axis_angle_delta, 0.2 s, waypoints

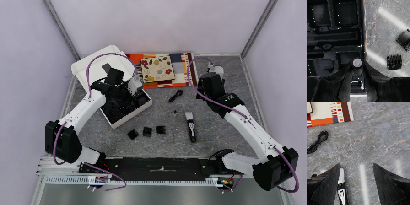R 311 -231 212, 80 -13 -59, -13 -99 4, 58. L 295 158 137, 32 -44 -84, -84 -55 -4, 18. Camera -165 -4 944, 49 4 -87, 1 -100 -3

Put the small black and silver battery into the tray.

right position: -2.3 1.7 -1.9; rotation: 0.73 -0.38 0.57 5.4; gripper: 5.8
left position: 1.0 4.2 -0.8; rotation: 0.87 0.48 0.08 11.4; gripper: 0.0
